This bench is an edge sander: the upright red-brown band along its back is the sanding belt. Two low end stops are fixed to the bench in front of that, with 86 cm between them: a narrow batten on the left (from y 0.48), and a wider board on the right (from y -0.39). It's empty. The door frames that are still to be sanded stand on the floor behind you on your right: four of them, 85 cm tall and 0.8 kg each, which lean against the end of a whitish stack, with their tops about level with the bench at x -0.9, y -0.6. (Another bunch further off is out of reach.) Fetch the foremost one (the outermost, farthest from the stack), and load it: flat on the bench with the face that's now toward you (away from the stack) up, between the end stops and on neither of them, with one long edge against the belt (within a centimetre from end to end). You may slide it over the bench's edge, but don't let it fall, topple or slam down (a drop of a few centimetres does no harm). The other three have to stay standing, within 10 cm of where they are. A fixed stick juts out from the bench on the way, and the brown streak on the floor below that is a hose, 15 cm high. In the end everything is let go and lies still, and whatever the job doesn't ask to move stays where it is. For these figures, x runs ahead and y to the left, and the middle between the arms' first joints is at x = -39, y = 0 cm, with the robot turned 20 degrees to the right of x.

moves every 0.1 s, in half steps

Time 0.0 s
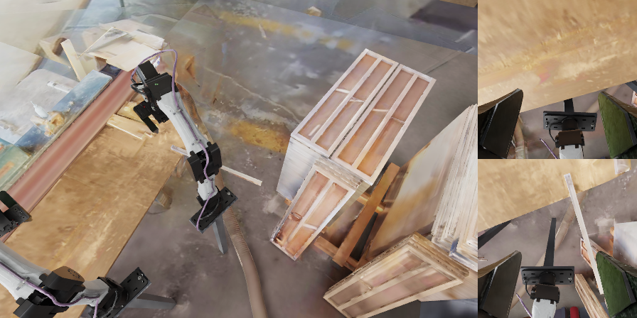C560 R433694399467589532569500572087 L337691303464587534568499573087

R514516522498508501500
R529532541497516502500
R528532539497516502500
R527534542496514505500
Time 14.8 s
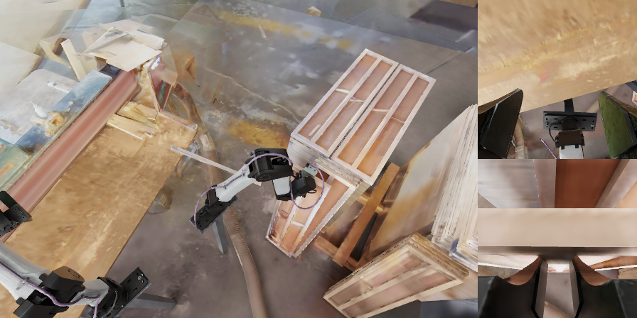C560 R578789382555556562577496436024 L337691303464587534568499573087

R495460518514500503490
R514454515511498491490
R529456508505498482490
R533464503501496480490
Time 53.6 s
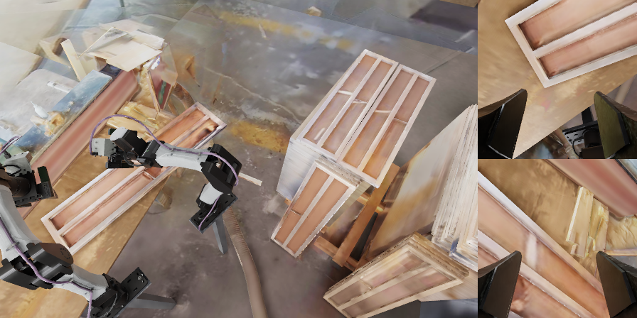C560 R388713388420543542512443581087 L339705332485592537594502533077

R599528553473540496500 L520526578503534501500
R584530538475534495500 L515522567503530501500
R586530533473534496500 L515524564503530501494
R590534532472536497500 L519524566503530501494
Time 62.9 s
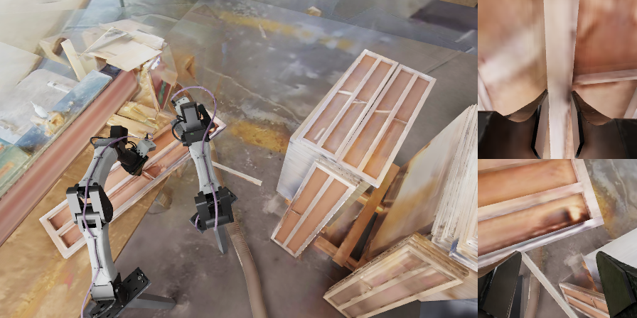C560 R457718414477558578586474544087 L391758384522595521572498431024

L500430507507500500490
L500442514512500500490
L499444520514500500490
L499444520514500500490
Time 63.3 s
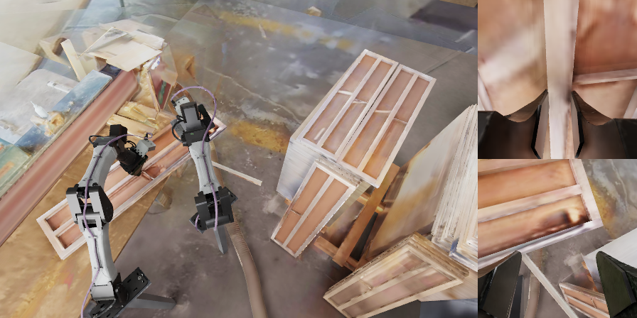C560 R457718414477558578586474544087 L391757383522596519572497431024

L499444520514500500490
L500448522514500500490
L499454520514500500490
L500464519513500501490
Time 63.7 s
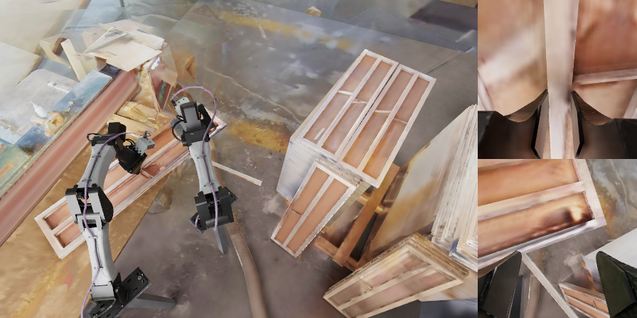C560 R457718414477558578586474544087 L391754384522596520572498431024

L499472513510500501490
L499474510509500499490
L499476510507500500490
L499478510507500500490
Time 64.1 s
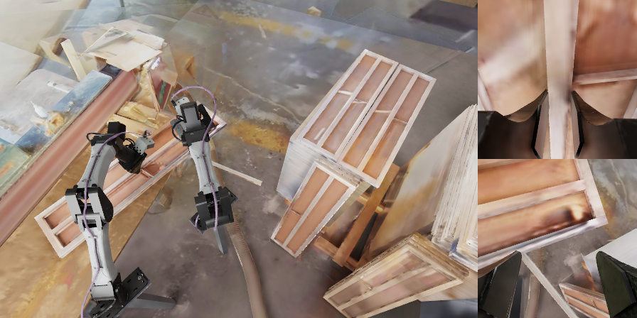C560 R457717414477558578586474544087 L391753384522595521572499431024

L500478507507500500490
L499486503
L501492502
hold
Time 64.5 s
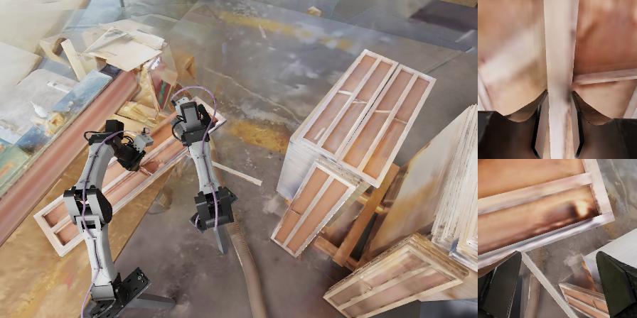C560 R457717414477558578586474544087 L391749385522595524572501431024

L500510500
L500510500
L500510500
L484512475497498499490
L467514450497494499490
L469510449
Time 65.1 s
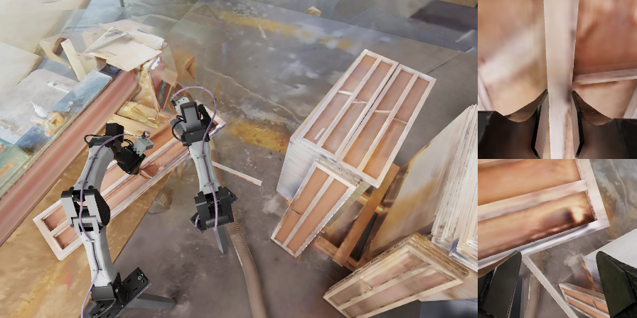C560 R457717414477558578586474544087 L390752380522595521572499431024

L453498447500492500490
L445494455506490501490
L438498445506490501490
L454500458503494501490
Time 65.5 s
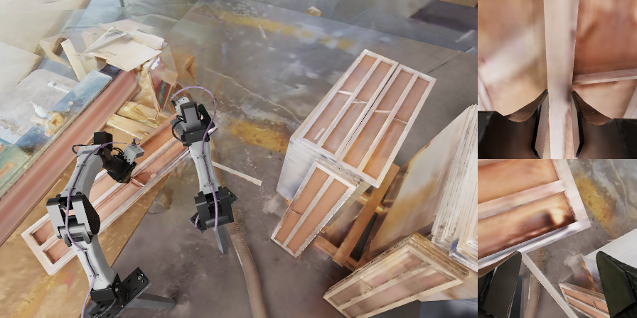C560 R457717414477558578586474544087 L382750370520595523576499435024

L452506459503494501490
L450512456503494501490
L444514439500494500490
L450510449497494499490
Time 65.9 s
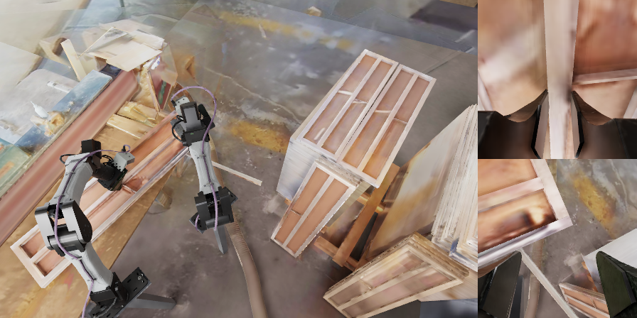C560 R457717414477558578586474544087 L375750362519595524579500438024

L448510453500494500490
L447512451500494500490
L443514437497494499490
L453514447496494498490
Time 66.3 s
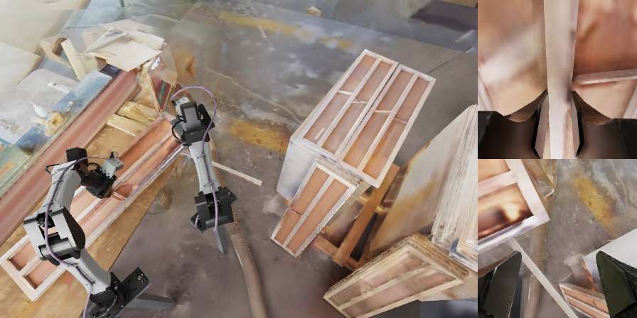C560 R457717414477558578586474544087 L366750354517595525581501442024

L450514449496494498490
L449514447496494498490
L441516438496494498490
L453516450498494497490
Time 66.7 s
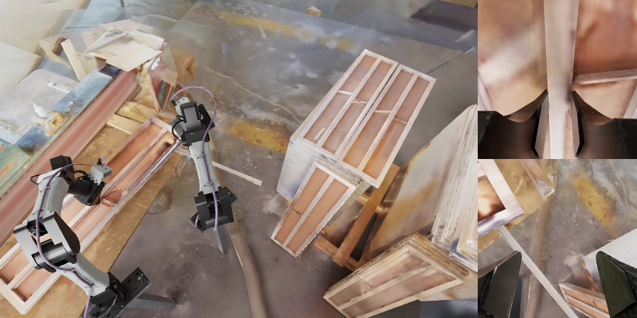C560 R457717414477558578586474544087 L357750347515595526584502446024

L450516449498494497490
L448516450498496497490
L440518444497496495490
L452518452495496496490
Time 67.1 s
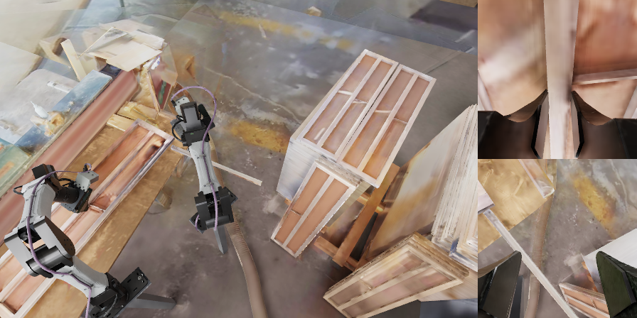C560 R457717414477558578586474544087 L347750340512595528587503451024

L452518452494496494490
L451520453494496494490
L440520448493496493490
L452520455492496491490
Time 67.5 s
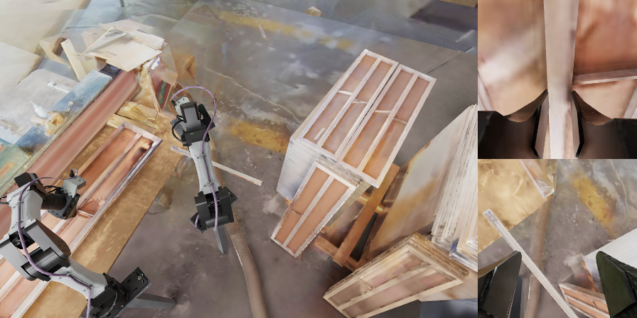C560 R457717414477558578586474544087 L337749334509595530589506455024

L444524465490494492490
L439532475487496492490
L436542479485496488490
L426554479483494489490
